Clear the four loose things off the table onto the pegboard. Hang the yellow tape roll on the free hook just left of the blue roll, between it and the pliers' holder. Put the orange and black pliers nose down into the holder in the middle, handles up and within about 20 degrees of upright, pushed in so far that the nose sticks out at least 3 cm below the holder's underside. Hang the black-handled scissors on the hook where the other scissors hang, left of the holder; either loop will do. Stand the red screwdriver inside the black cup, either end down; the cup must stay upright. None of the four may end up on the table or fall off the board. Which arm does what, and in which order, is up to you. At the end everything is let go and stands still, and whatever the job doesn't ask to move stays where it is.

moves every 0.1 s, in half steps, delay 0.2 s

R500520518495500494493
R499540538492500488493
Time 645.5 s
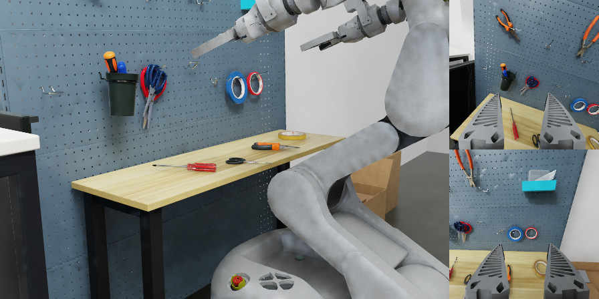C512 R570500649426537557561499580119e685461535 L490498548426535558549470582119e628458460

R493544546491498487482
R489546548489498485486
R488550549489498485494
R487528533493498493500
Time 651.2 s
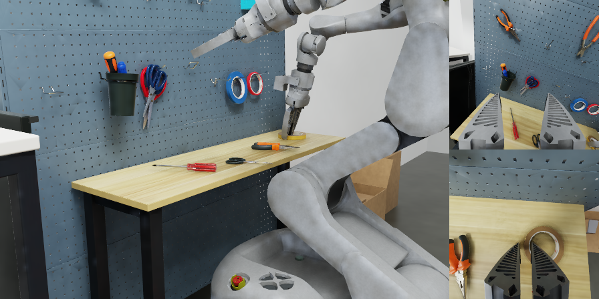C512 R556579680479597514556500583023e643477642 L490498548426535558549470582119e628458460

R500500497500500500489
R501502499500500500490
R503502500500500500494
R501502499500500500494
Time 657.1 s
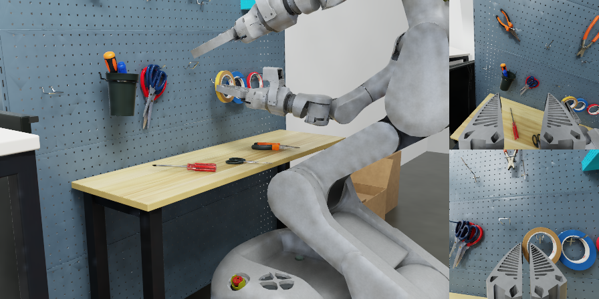C512 R496531638417486554554499584017e635500584 L490498548426535558549470582119e628458460

R495506507
R495508507
R497506506
R499502501499502501515
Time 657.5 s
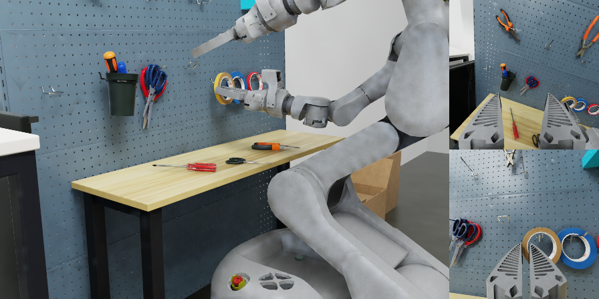C512 R495533639417486554555499584017e633500584 L490498548426535558549470582119e628458460

R500500500499502501515
R501500501500500500510
hold
hold
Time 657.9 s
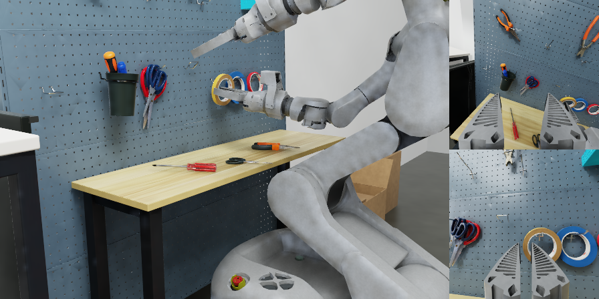C512 R495533639417486555555500583030e632500584 L490498548426535558549470582119e628458460

hold
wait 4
R523502484
R547502471
R564508464496500493508
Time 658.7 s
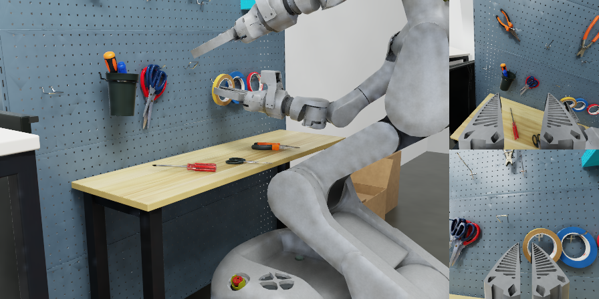C512 R496532639417485554555500584030e636500583 L490498548426535558549470582119e628458460

R568512462494498484508
R574514466493496480500
R551512481495498486500
R550514484492498483505
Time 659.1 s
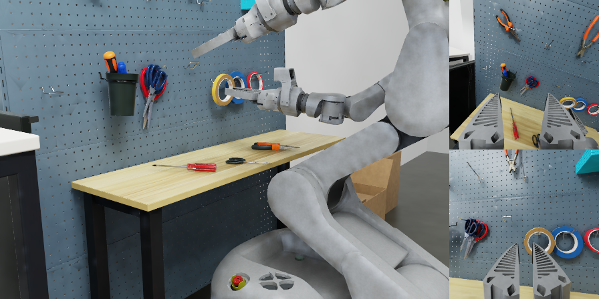C512 R508533631415494553553498585036e651499582 L490498548426535558549470582119e628458460

R562514485490496477505
R562516482491494475500
R563522483490494471506e584462497
R569526487487494468506e582458501
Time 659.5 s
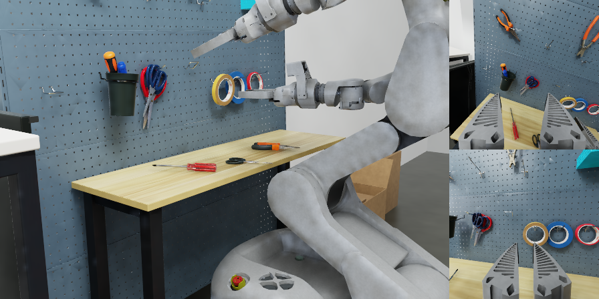C512 R518536627414509550550497586040e668494583 L490498548426535558549470582119e628458460

R550522487490496477500
R543522494491494475505
R549526504487492468505
R554532506486490464508
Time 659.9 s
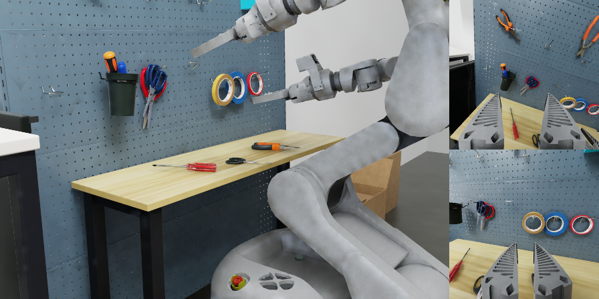C512 R528540625416529546546495588046e681488585 L490498548426535558549470582119e628458460

R549534507486490464506
R540536512488492463507
R535536517488492463505e475514523
R524532527488492465508
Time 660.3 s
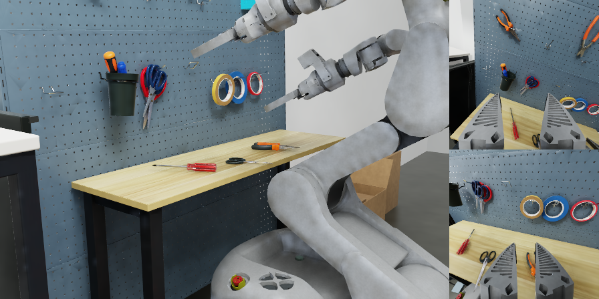C512 R538549626425556535539494592054e683486592 L490498548426535558549470582119e628458460

R517532528486492467506
R510532532489492467500
R504530537489492467500
R498530540489494467500
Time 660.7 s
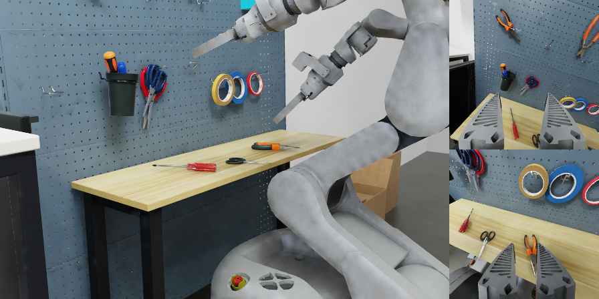C512 R544558629440577523531495595060e672491598 L490498548426535558549470582119e628458460

R492524539492496470500
R489512529494498481500e432494586
R492510539498498483500e450480594
R494512538498498483500
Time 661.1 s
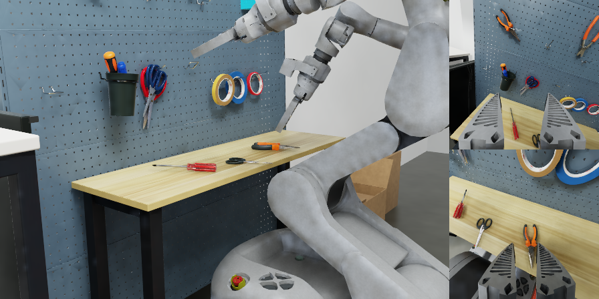C512 R544564631457589513525498597060e653496607 L490498548426535558549470582119e628458460

R491508538499498484500
R492508526499498487500e459480553
R493504525500500492500e474480545
R492500526500502494500
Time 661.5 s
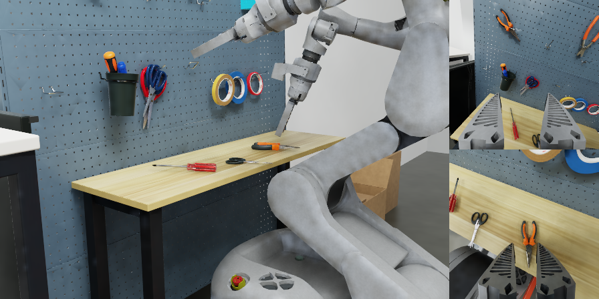C512 R544568633468594508522499598060e644493619 L490498548426535558549470582119e628458460

R493502519499500493500
R494506514498498491500e473480535
R491506511498498491500e474476543
R489498524
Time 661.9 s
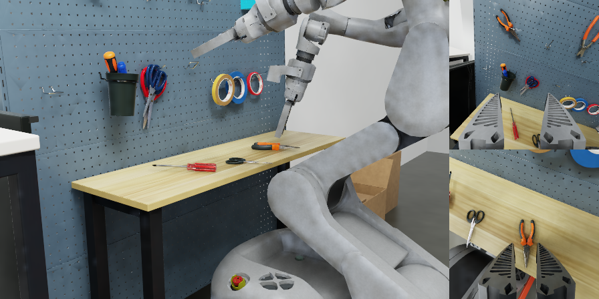C512 R544570633474596505520501598060e639490625 L490498548426535558549470582119e628458460

R489494521
R495498510e495492512
R498498507e497492511
R495494510
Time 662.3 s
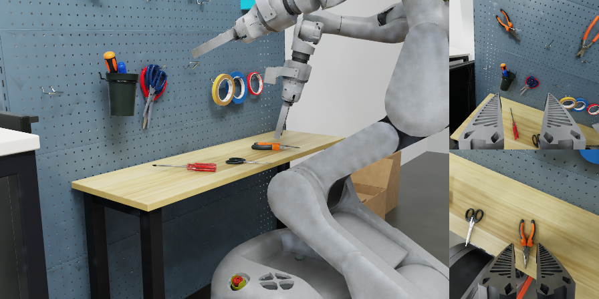C512 R544571635476597505521500598060e637488629 L490498548426535558549470582119e628458460

R496498504
R497498503
R498498504
hold
hold
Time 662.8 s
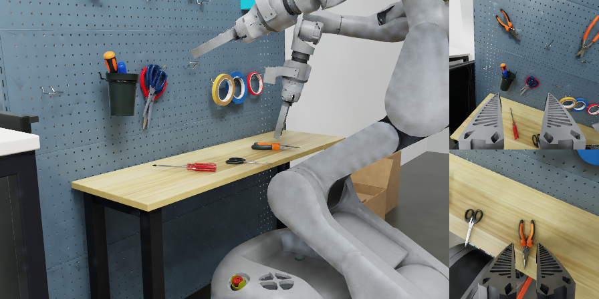C512 R543570636475597505521500598060e637487630 L490498548426535558549470582119e628458460

hold
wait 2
R499518499500504497500
R497530500500508497500
R494524503500506500500e502492511
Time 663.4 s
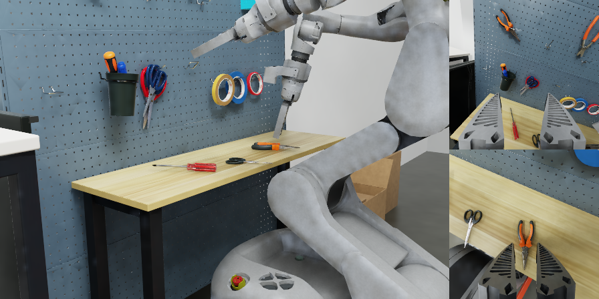C512 R543571636476597505522500598060e637487631 L490498548426535558549470582119e628458460

R496522498500504500500e506486522
R494514514501506501500
R492512510
R497510506
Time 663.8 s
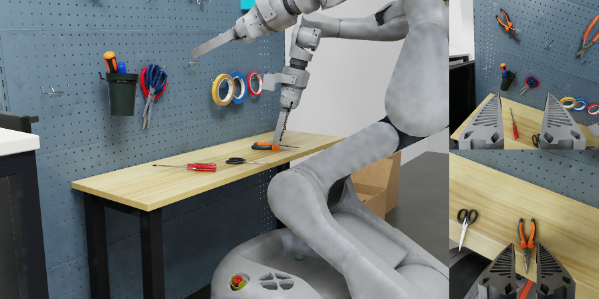C512 R542576636476597506526500597060e637486632 L490498548426535558549470582119e628458460

R497510500e502482523
R497510500e501478528
R492502515
R494502508
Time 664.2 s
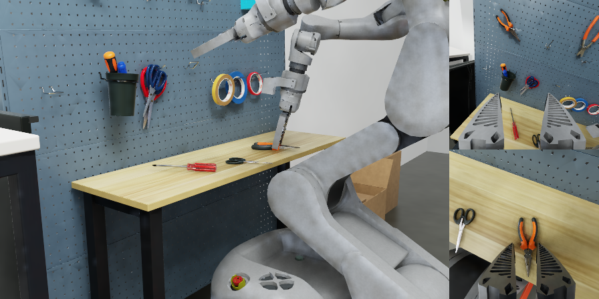C512 R542579636477597506526500596060e637485633 L490498548426535558549470582119e628458460

R497508503
R496510501e496490514
R497506500500500500494e498488513
R494496511501502501494
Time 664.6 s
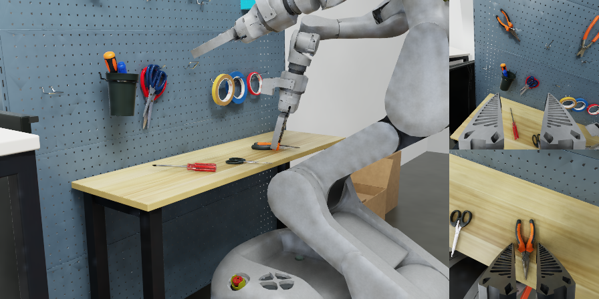C512 R542581635477597506526500597060e637483635 L490498548426535558549470582119e628458460

R497498503500502500488
R499498501500500500488
R499498501500500500488
R499500501500500500488
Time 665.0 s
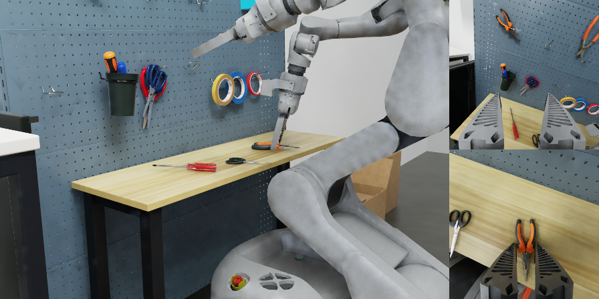C512 R541580636477597507527500596044e636482637 L490498548426535558549470582119e628458460

R499500501500500500494
R500500500500500500494
R500500500500500500494
R499500501500500500504
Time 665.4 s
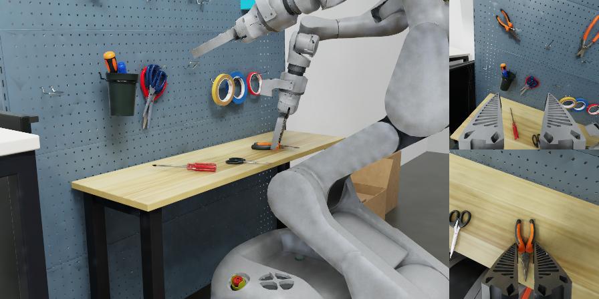C512 R541580637477597507527500596043e637482637 L490498548426535558549470582119e628458460

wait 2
R504478499501500501500
R509456498503500503500
R507444496509504516500
R504442496514506528500
R501440489515506532500e599478499
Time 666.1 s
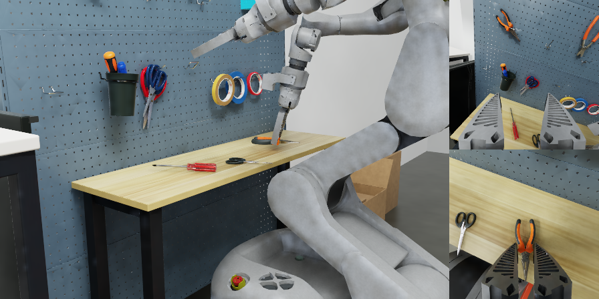C512 R540572637471595510528499596043e642480638 L490498548426535558549470582119e628458460

R494434484514506533500e589478495
R478426482515506535500
R469422477515506535500
R457418477515508535500
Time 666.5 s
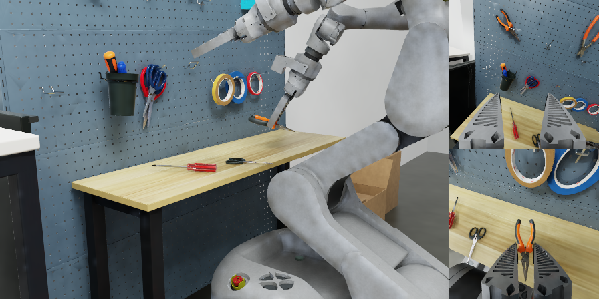C512 R537557635449583522533495594043e657478636 L490498548426535558549470582119e628458460

R449414479515508535500
R441414470515506535500
R435410470514506536500e499554428
R428410471512506535500e490562412
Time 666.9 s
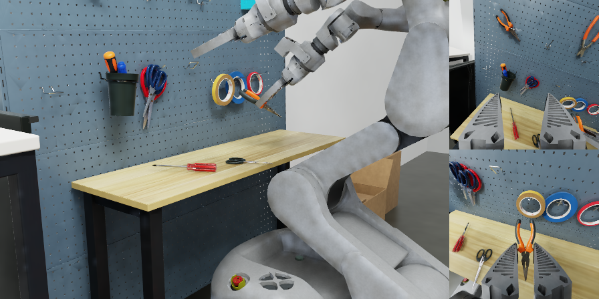C512 R525539632432564535539491592043e662482629 L490498548426535558549470582119e628458460

R431420465511506533500
R425418468512506535500
R421414475514506536500e465544419
R416408482515506538500e461542412
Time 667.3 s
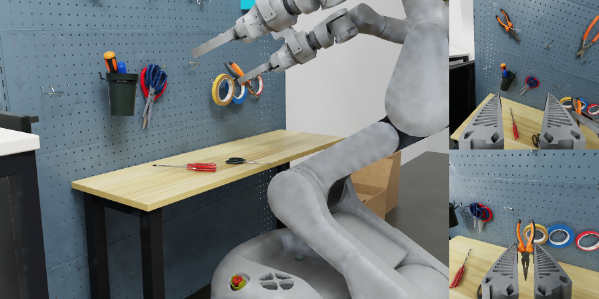C512 R511520628420541544545491589043e658491615 L490498548426535558549470582119e628458460

R423422478511506536500
R426426478511506536500
R427420488515506538500e443522431
R431424492515506538500e443518422
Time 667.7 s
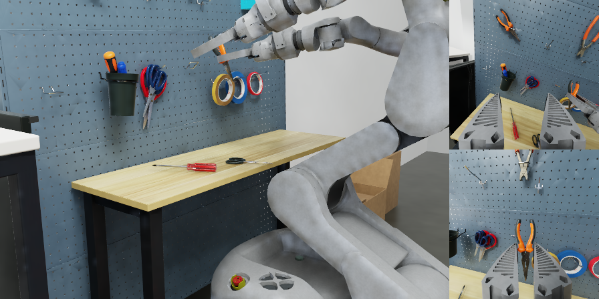C512 R495503625415513551551494586043e650498602 L490498548426535558549470582119e628458460

R439440493512506535500
R449448497510506529500
R455446501510504526500e442502453
R474466502505502514500e469500460
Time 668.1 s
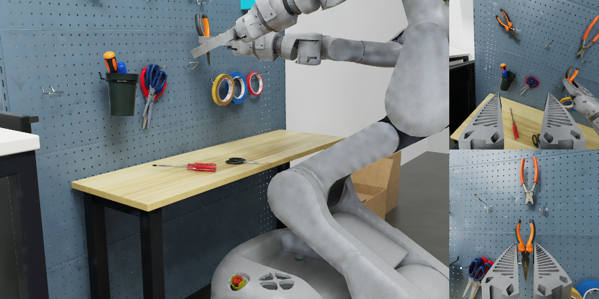C512 R483490625417487555556497583043e639500592 L490498548426535558549470582119e628458460

R494494497
hold
hold
hold
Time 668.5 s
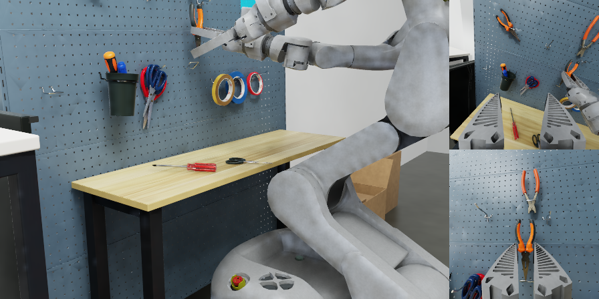C512 R479485625419481555556499583043e633500588 L490498548426535558549470582119e628458460

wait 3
R484500515
R467500527
R466508528498500504500e464496481
R472516523e467496473
R486536505
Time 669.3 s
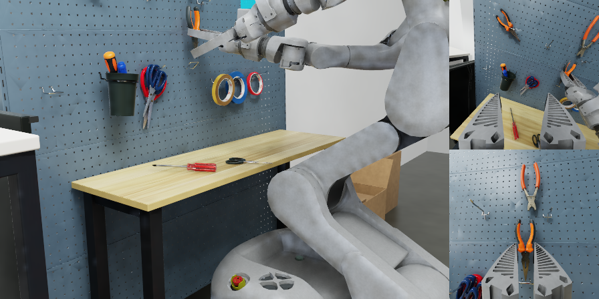C512 R475487630419481555557499582043e630500587 L490498548426535558549470582119e628458460

R496544498
R499542499
R499534496
R497526494e488496478
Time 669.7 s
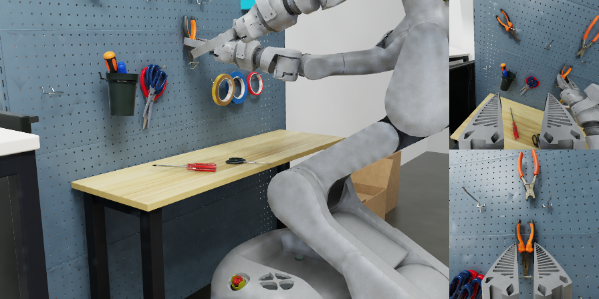C512 R474496631419481556557500582043e627499584 L490498548426535558549470582119e628458460

R499520496e489496475
R500518494
R500514494
R500510497
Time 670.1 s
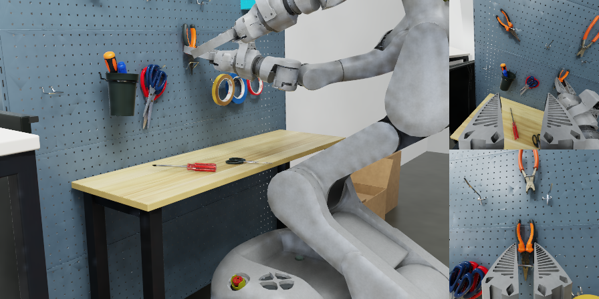C512 R473501630419481555557500582043e625499582 L490498548426535558549470582119e628458460

R499508499
R499504499
R499502499
R499502499e492498485
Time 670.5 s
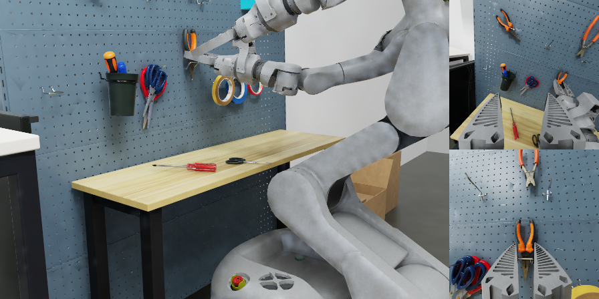C512 R474504630419481555556500583043e624499580 L490498548426535558549470582119e628458460

R499502499e494496484
R500504497497500500521
R500500497500500500521
R499500499500500500514
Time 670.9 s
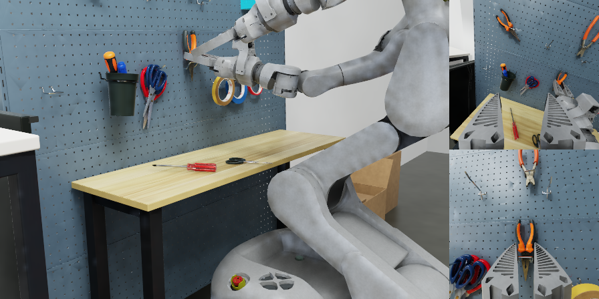C512 R473504630419481555557500582049e623498579 L490498548426535558549470582119e628458460

hold
hold
hold
hold
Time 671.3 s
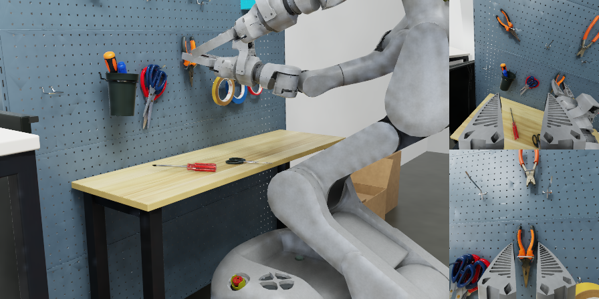C512 R473505630419481555556500583062e625498578 L490498548426535558549470582119e626461460

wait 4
R519500485 L487516498496506496500
R537500472 L473532497491510490500
R554508462 L471540513489514485492e406592482
R566512462 L472540523489518485492e384594476
R561514466e565500468 L478540520489518488500
R563514489497498494500e571498477 L486544526489516488494
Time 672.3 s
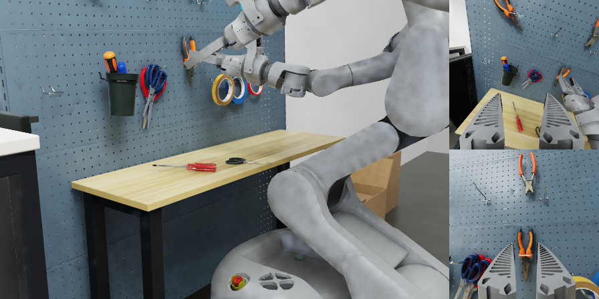C512 R482503625419480556557501582062e633499576 L485507548436547560553471580111e614473459

R570514512496498493500 L491552532487514485494
R568514519496498493500 L493550531487514485500
R564516526496496493500 L500546535487512485495e386528484
R562514533496496493500 L506552540485512484494e375500454
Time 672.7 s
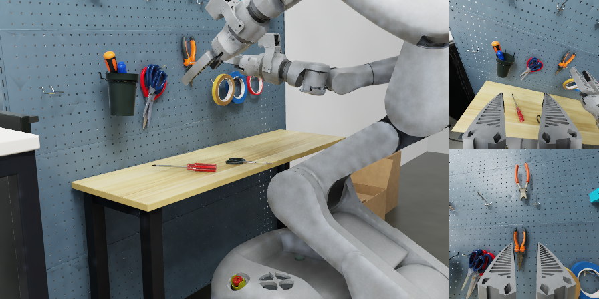C512 R495504626418483555556501583062e646499575 L484518553448559561558472576104e593484458

R562514533499496493500 L510564534482512484500e368490452
R561514531499496493500 L515568538480512483495e368494473
R561514534496496493500 L509560537479510486495
R559512533496496493500 L509550540482508486500
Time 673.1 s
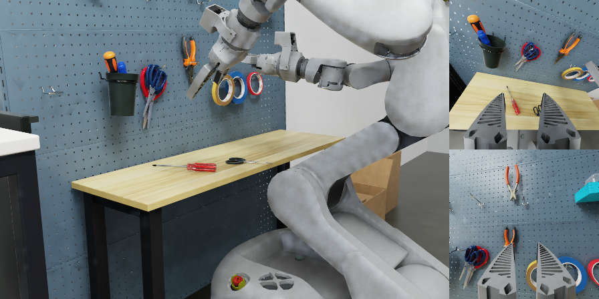C512 R507505633417486554554500584062e659497578 L488529561460571559561472574096e573487455

R537510517500498494500e540486502 L504528526490506492500e430494506
R536512516500498494500e537484499 L504528526489504494494e432488502
R547510525497496494500 L519542536485504489494
R557510530495496494500 L516546542482506489500
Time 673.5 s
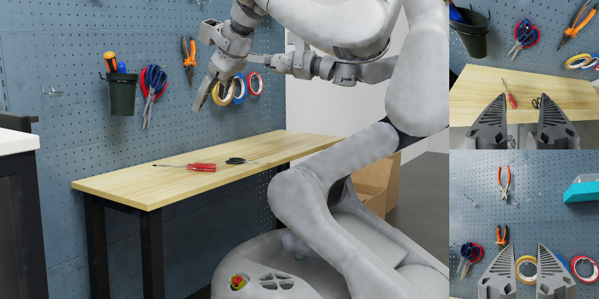C512 R515505639416489553553500585062e669494582 L491538568469579553562474574090e553485456

R536508513 L498528518488502495500e370408469
R525508507 L488530508485500498495e349376494
R528504513499498496500 L511542530482504492495
R532504517 L493540531476502495500
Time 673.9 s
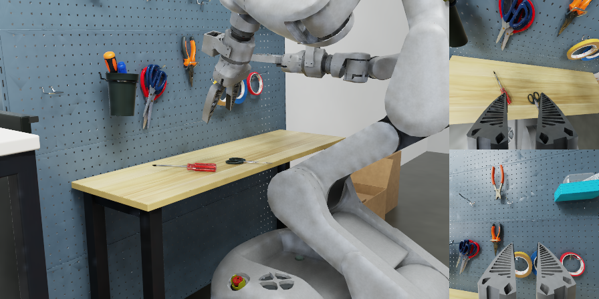C512 R523506644415492552552500585062e677490584 L499547576479586547563475573085e529472457

R519508507 L462506524487498504500e392408565
R507506499 L459504532486496502500e396408591
R503502497 L479520543482500498500
L479516557482500498500e405414648
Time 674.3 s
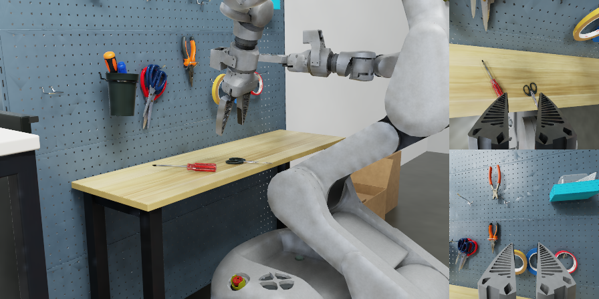C512 R527507646414494551552500586062e680488585 L505557579486593535564481574082e505454470

L474518564479500500500e421418666
L473516565480500502500e441428664
L468508566486502505500e466444641
L473496565494502505500
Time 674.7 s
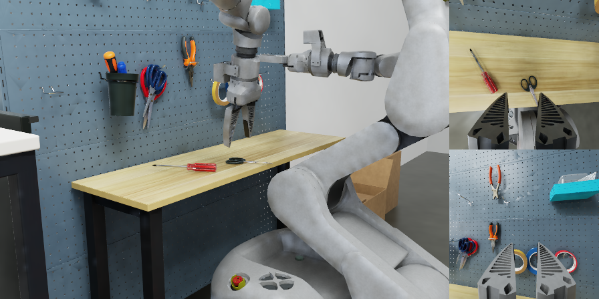C512 R527507646414494551551500586062e680488585 L509567583493598519564490576082e494445491

L495500537496502501500
L504512513494500503500e499486547
L504518507494500503500e499484547
L496508520
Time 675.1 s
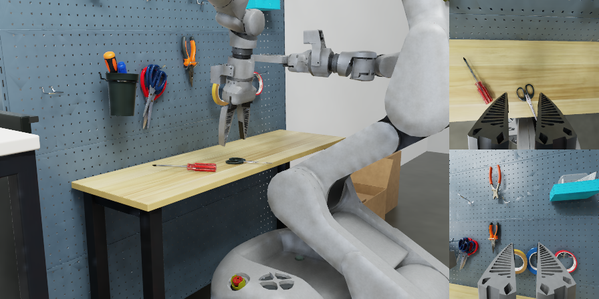C512 R527507646414494551551500586062e680488585 L507568590491599514565495576082e491440508

L498506515500498503500
L503510506497498503500e502484536
L503512503e502478541
L492500518500500503500
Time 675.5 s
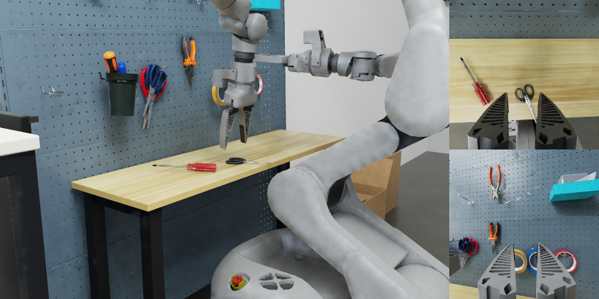C512 R527507646414494551551500586062e680488585 L508571591489599512565498576082e491438515

L492502515
L500508506499498501500
L503506500e503484527
L503504497e502482523
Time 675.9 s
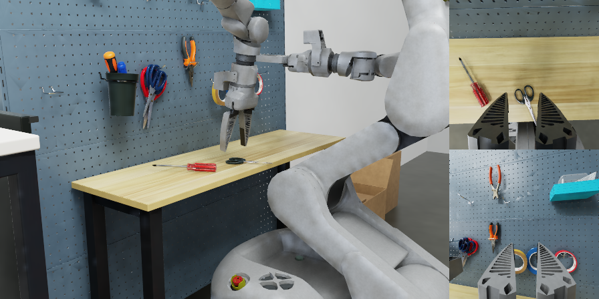C512 R527507646414494551551500586062e680488585 L506571594487598512565499576082e491436520

L492492512
L497496508
hold
hold
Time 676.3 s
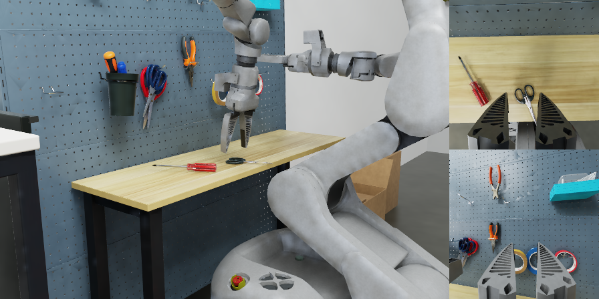C512 R527507646414494551551500586062e680488585 L507572593487599512564499577082e492434522

hold
L500514503
L497524506
L500526503
L500524503e508490533
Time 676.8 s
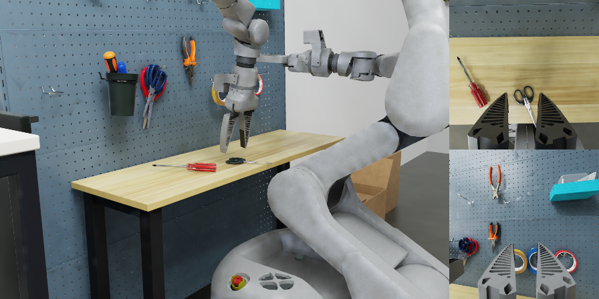C512 R527507646414494551551500586062e680488585 L506574594487599512564499577082e492434524

L498520504e509482537
L491504517
L492502512
L497508503
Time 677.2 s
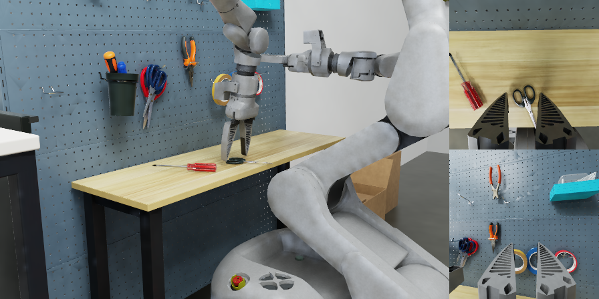C512 R527507646414494551551500586062e680488585 L506578594487599511564499577082e494434528

L499510499e507488523
L500510497e509484527
L492498512
L494500511
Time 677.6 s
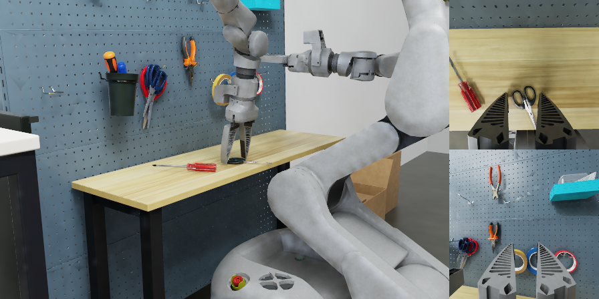C512 R527507646414494551551500586062e680488585 L506581594488599511564499577082e494433531

L499504501
Le505492514
L501504499e504492513
L495496507
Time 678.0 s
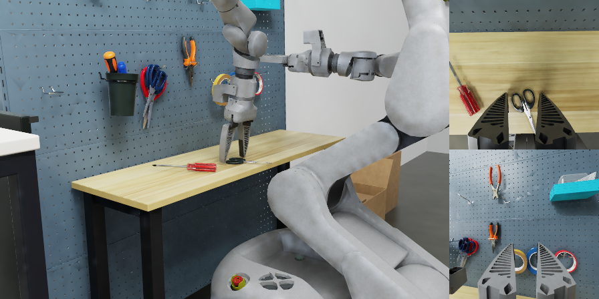C512 R527507646414494551551500586062e680488585 L506581594488599511564499577082e495432533

L497498503
hold
hold
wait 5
L500500500500502500494
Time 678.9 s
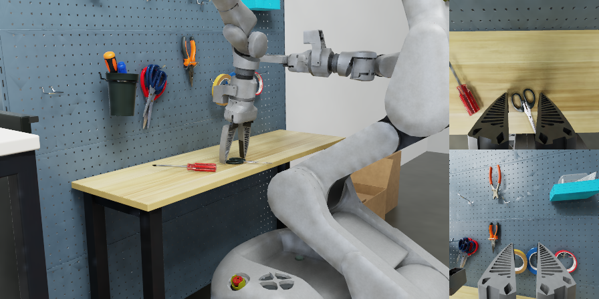C512 R527507646414494551551500586062e680488585 L506581595487599511564499577082e495431534

L500500500500502500494
L500500497499502501488
L501500499499502501488
L499500499499500501488
L499500499500500500488
